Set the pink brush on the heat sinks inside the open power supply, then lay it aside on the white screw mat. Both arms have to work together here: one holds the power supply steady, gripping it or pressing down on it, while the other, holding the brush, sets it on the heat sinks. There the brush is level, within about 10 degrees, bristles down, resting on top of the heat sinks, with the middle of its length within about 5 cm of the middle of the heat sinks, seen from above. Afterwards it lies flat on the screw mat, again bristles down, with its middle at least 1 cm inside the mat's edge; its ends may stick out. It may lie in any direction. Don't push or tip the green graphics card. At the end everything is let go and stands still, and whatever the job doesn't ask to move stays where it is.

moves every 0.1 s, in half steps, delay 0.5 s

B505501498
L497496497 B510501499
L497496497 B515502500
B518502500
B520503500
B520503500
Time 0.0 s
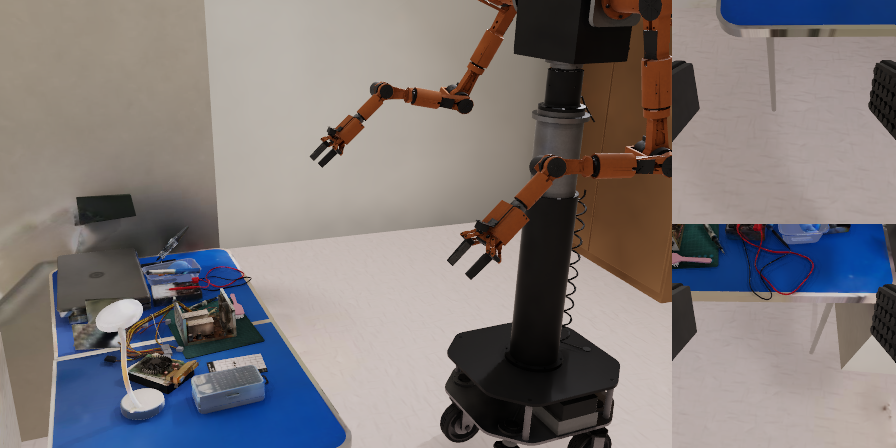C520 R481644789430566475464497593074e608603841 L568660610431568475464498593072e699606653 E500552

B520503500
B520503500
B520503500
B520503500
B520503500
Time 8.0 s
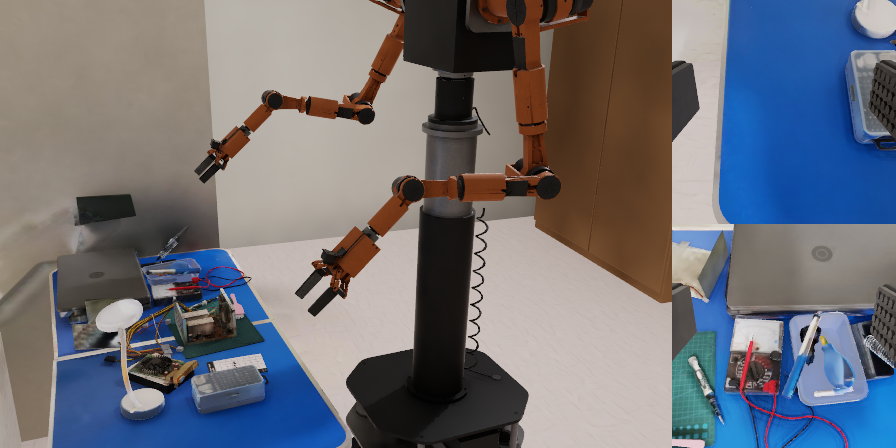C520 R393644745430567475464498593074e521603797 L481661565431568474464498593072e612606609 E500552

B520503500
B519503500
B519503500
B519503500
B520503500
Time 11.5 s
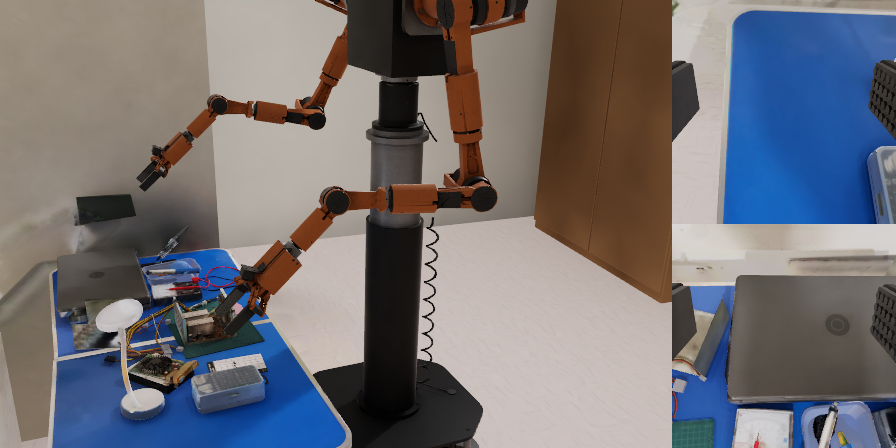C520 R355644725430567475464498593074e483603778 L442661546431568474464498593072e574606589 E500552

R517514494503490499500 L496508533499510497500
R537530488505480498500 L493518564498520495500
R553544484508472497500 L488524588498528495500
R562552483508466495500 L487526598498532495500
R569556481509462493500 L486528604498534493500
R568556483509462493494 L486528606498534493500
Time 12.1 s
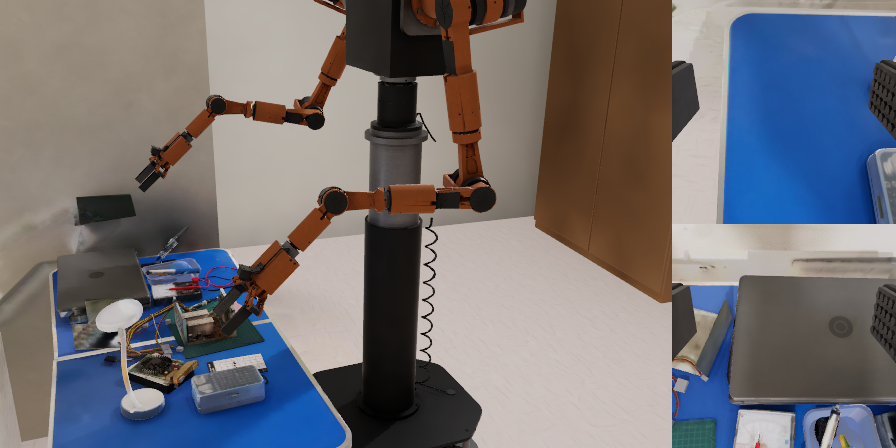C520 R355645724431567473462497592074e482603779 L441660547431568476466499594072e573606588 E500552

R568554483509464493494 L484526605498534493500
R569554481511464493494 L486528606498534493500
R572556480511462493500 L486526604498534495500
R572558480508460495500 L484526603498534495500
R569556481508462495500 L484526605498534493500
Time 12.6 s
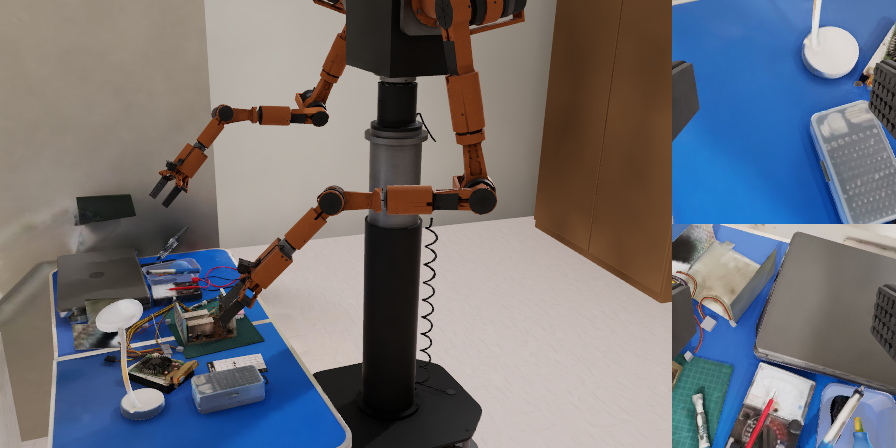C520 R370657718443572460436492576073e484602790 L438667572431572493493502600072e573605584 E500552

R569556481511462493500 L483526607498536493500
R570556479511462493500 L482526609498536495500
R570554479509464493495 L485526608498534495500
R570554479509464493495 L483526607498534493500
R568554479509462493495 L482526604498534493500
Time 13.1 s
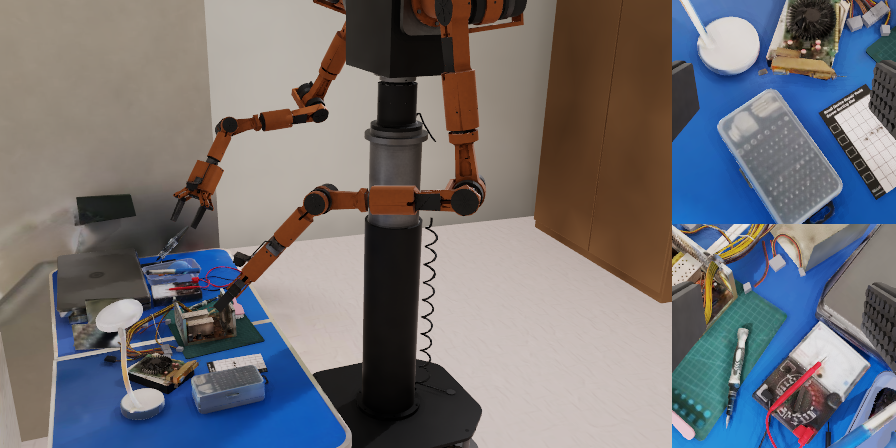C520 R390672713464579450413490547067e483601797 L434674600436576514525504597072e563604579 E500552

R570554479511462493500 L482522604498534495500
R571554478510462495500 L484524605498534495500
R571554478508460495500 L483524607498534493500
R561548480508466495500 L482522602498532493500
R551540483508472495500 L482518598500530496500e420466581
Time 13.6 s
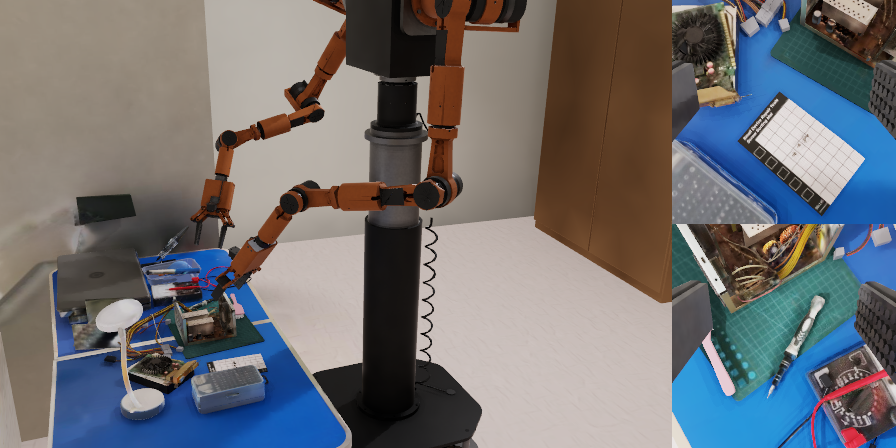C520 R408687708487585450401492513063e480600795 L430682628449580531556503583072e545601578 E500552

R537528486506480496500 L486512570500520496500e447476572
R525518490503486497500 L492506548501510496500
R510508495502492501500 L496502522
R503502497 L498500506
hold
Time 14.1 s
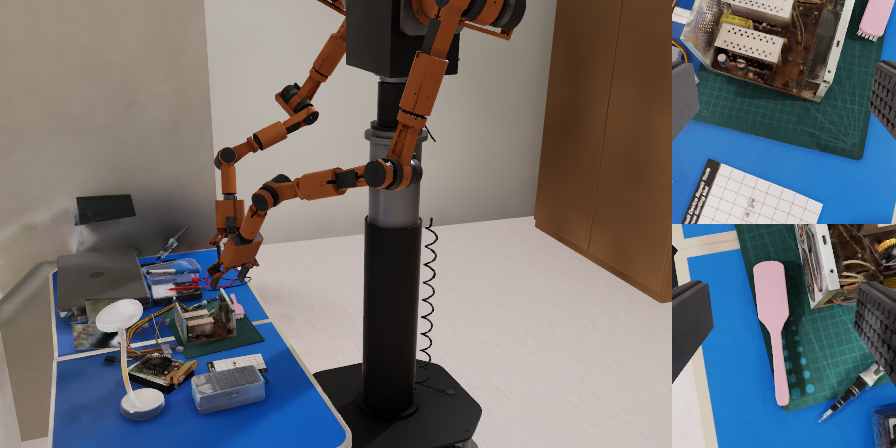C520 R426701703507590457402498478062e475601787 L427689655465583543579501561072e523594588 E500552

hold
hold
R492516510499502497486 L498516510502506501493
R482532519499502497486 L497534518504512501493
R475556527500502500474 L493556529506520502478
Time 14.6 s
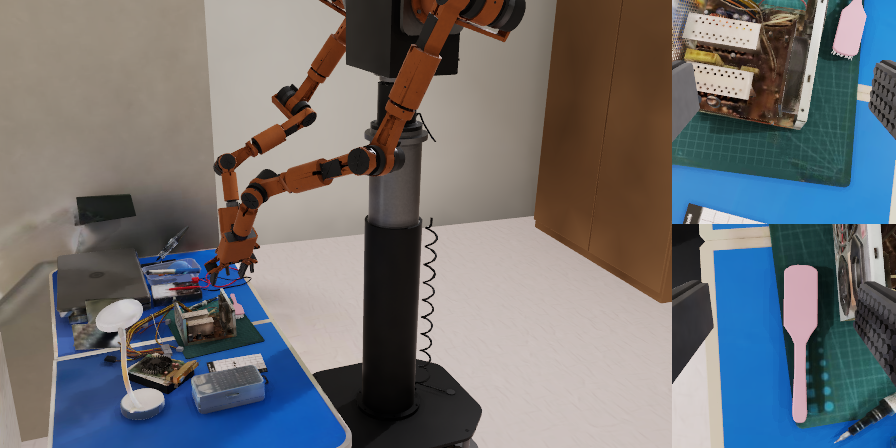C520 R430704702512591460405499469062e474601783 L426691664470584546584500555072e515590598 E500552

R469574531500502500486 L497568535503522510483
R480550518500502500491 L494540532505512504489e450494547
R495514502 L495516513507504494500e468514511
R497530501 L489530500e489534507
R498558506 L499550508500500500500
R499540502 L500538504501502498500
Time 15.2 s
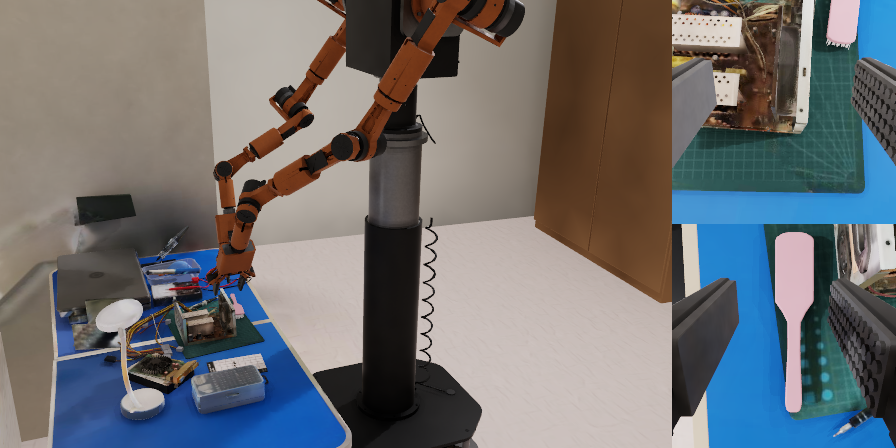C520 R427713707513591460405500470036e472603782 L425700667473582550590503543054e506585605 E500552

R500524500 L499528502
R500528500 L496526500
R498526499 L500524500
R500518500 L500518500
R499508502 L500508500
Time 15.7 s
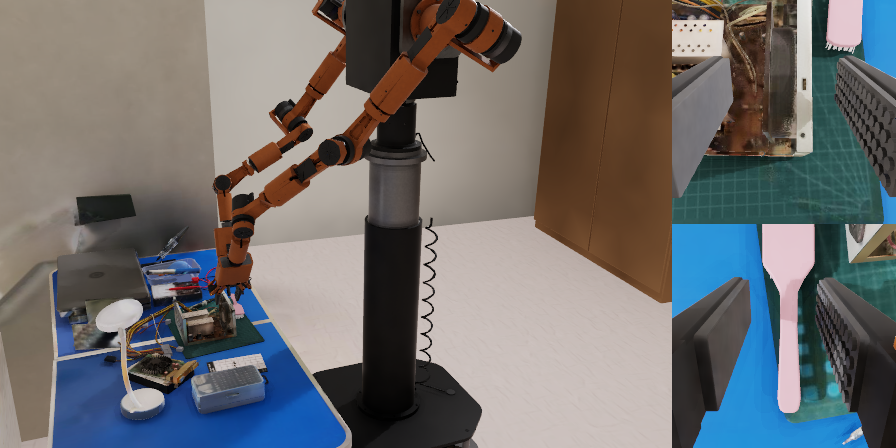C520 R425723708513591460404500471031e471614783 L425709671476581554592500540047e500589610 E500552

hold
hold
hold
hold
Le493492506
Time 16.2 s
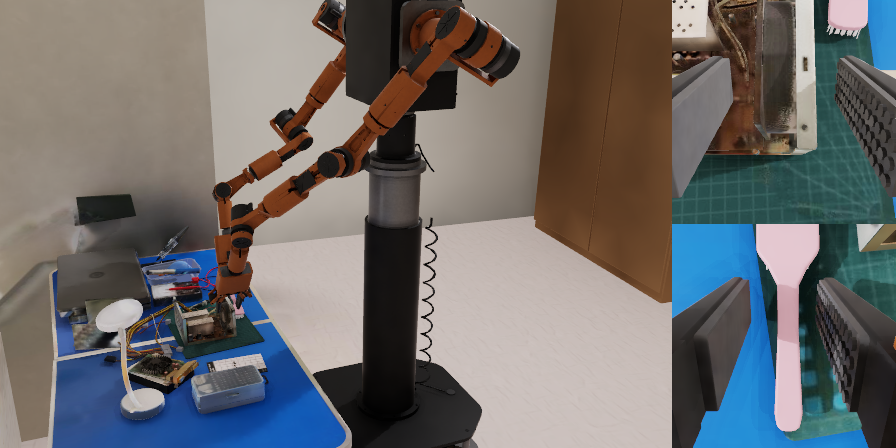C520 R425728708512591460404500471031e471620783 L425714671477581554592500539047e499595610 E500552

Le493490508
Le500496511
Le502498511
Le499496513
Le499496513
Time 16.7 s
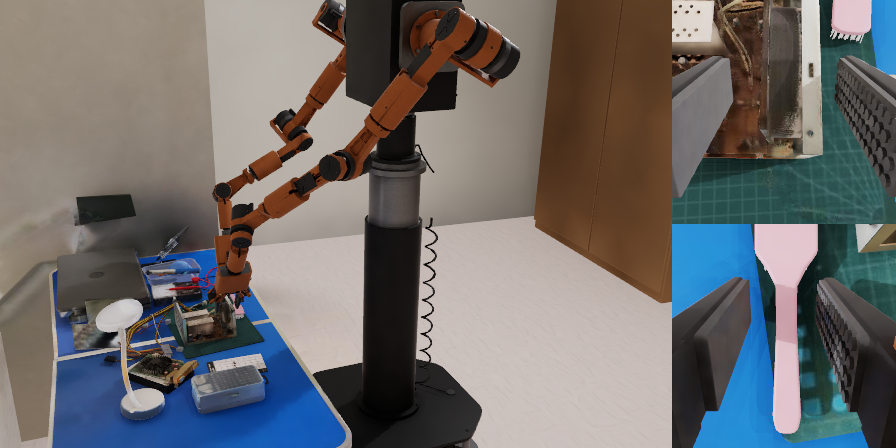C520 R425728708512591460404500471031e471621783 L424714671477581554592499539047e500597609 E500552

Le501498513
Le503498514
Le503498516
Le503498516
Le503498516
